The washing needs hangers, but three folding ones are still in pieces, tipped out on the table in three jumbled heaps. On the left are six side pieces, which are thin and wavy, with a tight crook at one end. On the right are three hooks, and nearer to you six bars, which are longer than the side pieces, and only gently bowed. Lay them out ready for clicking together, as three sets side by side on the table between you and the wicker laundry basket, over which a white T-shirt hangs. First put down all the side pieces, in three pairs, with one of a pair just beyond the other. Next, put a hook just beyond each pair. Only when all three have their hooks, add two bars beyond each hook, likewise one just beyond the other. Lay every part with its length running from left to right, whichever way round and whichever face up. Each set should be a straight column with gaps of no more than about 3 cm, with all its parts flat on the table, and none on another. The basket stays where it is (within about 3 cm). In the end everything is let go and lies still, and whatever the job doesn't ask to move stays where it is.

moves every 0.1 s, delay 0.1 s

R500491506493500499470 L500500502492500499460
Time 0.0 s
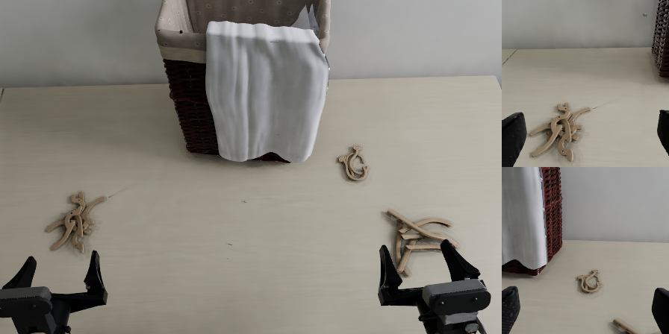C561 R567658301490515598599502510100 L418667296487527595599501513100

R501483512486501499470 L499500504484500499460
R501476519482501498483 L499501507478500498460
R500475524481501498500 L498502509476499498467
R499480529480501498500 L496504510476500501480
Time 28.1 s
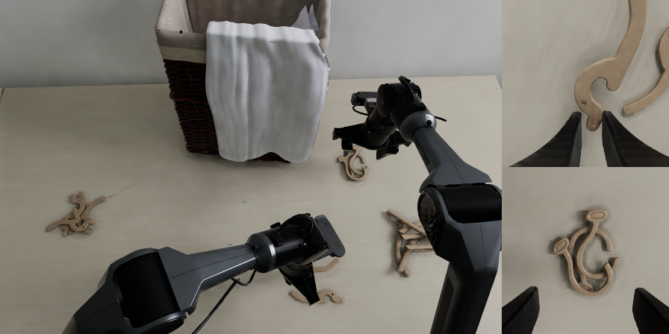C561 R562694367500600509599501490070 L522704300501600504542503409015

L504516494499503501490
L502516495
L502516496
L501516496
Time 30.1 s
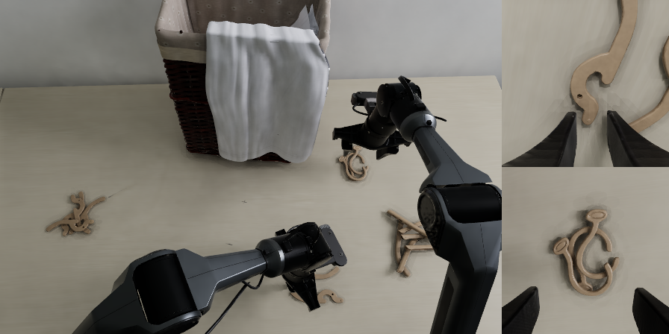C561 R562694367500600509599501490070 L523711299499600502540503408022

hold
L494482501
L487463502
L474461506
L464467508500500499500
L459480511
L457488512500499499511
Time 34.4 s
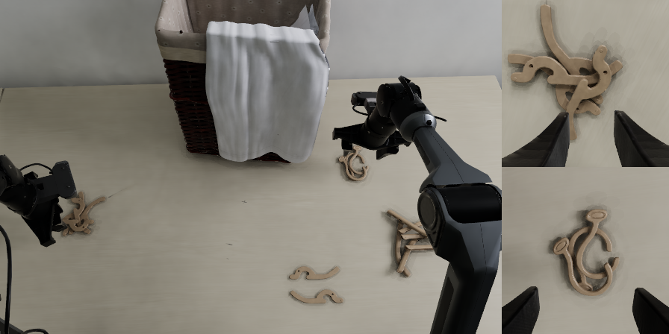C561 R562694367500600509599501490070 L396699325508600506547502412033

L482500499
L486500499
L489500499
L490499499
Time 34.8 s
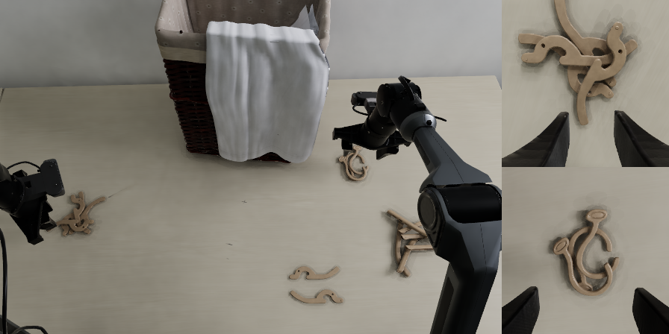C561 R562694367500600509599501490070 L390699326509599505547501412033

L490499499
L490499499
L491499498
L494500497
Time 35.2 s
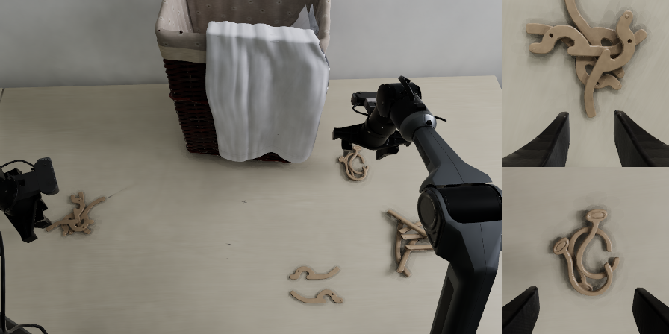C561 R562694367500600509599501490070 L388699327509599505547501412033

L497500497
L499500497
L499499497
L499499497
L499499497
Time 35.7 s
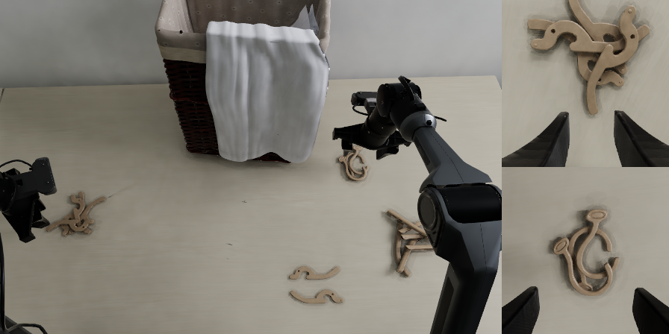C561 R562694367500600509599501490070 L387699327509599505547500412033

L499499497
L499500498
hold
hold
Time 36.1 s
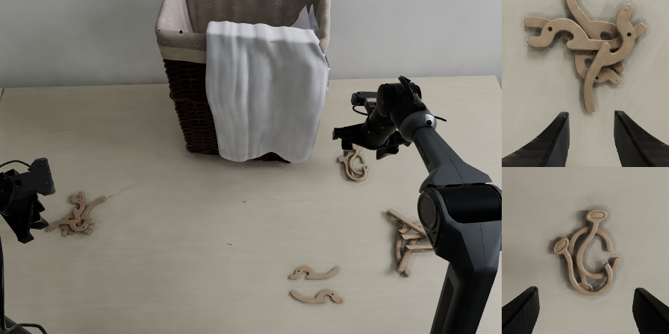C561 R562694367500600509599501490070 L387699326510599504547499412033

hold
hold
L499507499502493500488
L497513498503486501488
L498522499503488501493
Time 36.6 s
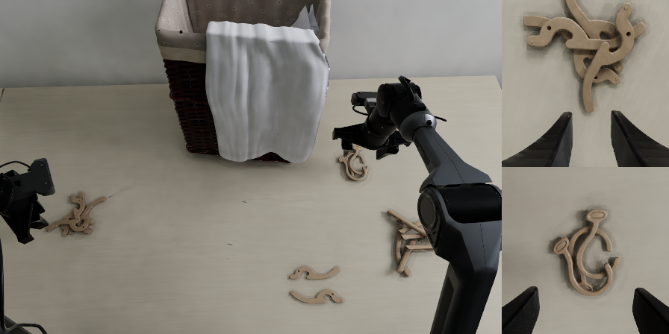C561 R562694367500600509599501490070 L387700326510599504549499413025

L499526502502492501500
L502528503501496501500
L503529503
L503523502
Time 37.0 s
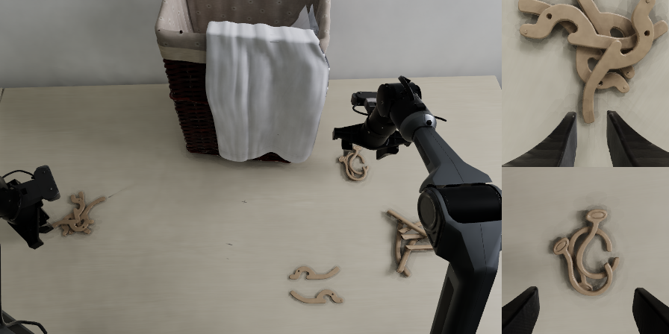C561 R562694367500600509599501490070 L386707325509599506556500417022

L503517503
L503511502
L503507502
L503505501
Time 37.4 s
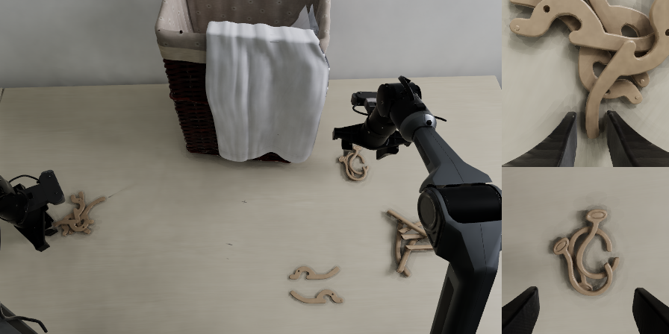C561 R562694367500600509599501490070 L386713326508599507557501418022

L503503501
L504503500
L504503500
L504502500500500500487
L504502500500500500487
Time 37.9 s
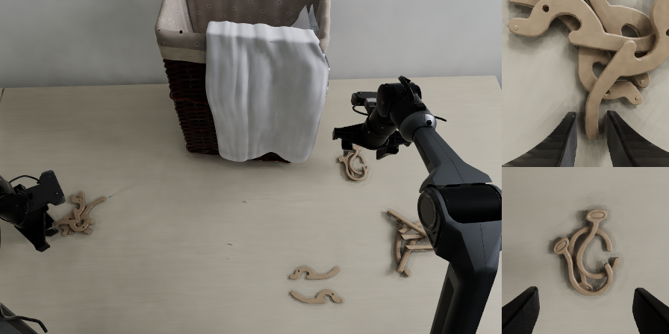C561 R562694367500600509599501490070 L386713326508599507557501418019

L504502499500500499493
L502501499
L502501499500500499490
L502501499500500500490
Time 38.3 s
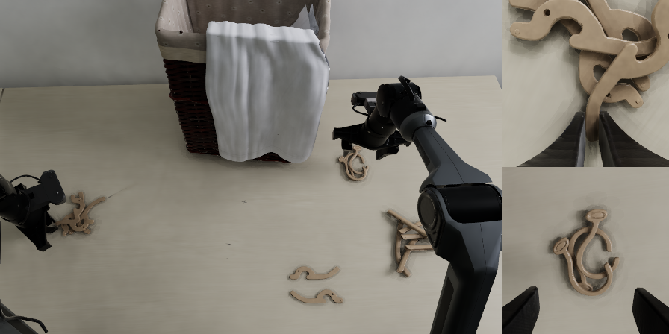C561 R562694367500600509599501490070 L386713326508599508557502418009

L501488498500500500491
L501476498500500500491
L500465499500500500491
L498457500
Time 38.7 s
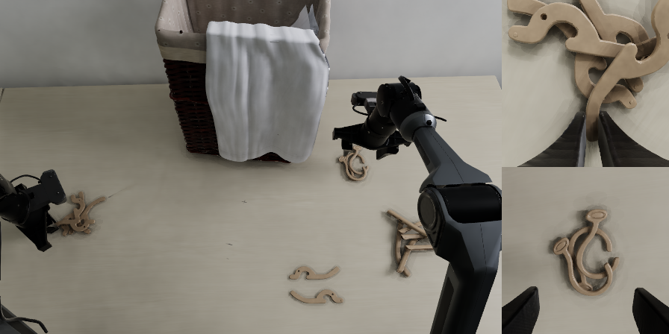C561 R562694367500600509599501490070 L387711326509599507557501418009

L496466502
L495477502
L494486502
L494489502
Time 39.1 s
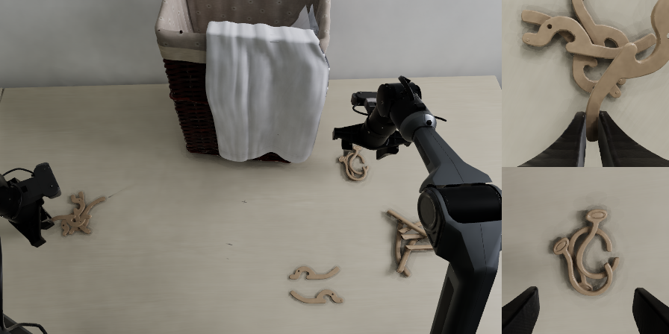C561 R562694367500600509599501490070 L388704325510599507558500418009

L494489503
L494489503
L495491502
L496495501
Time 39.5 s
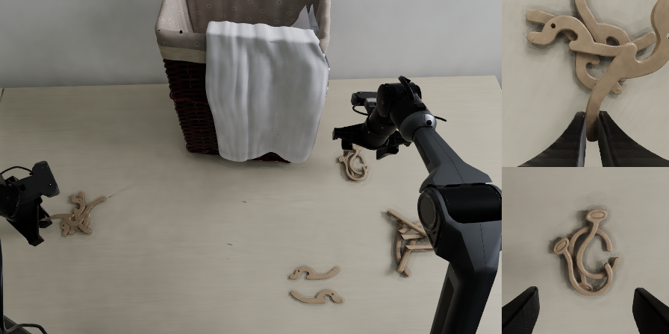C561 R562694367500600509599501490070 L387702326509599507557501418009

L498498500
hold
hold
L513500494
L527501489499500501491
